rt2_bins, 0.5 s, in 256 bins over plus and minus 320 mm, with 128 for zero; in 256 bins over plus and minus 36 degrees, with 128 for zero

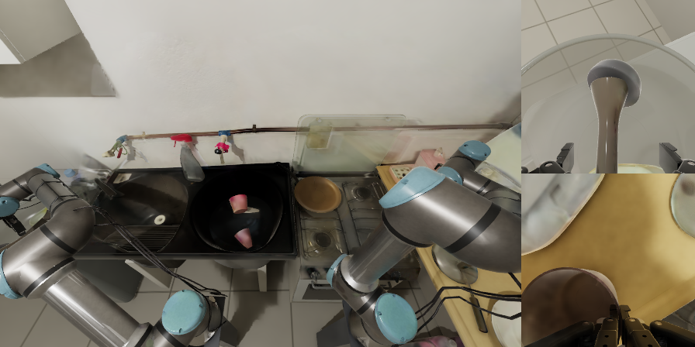R 453 -638 181, 8 -9 -99, -84 53 -12, 5. L 297 1172 128, -16 28 -95, 47 87 18, 88. Camera -106 58 970, 66 4 -75, 3 -100 -2

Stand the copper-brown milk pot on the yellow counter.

0 128 128 124 128 128 128 254 128 128 128 128 128 128 0
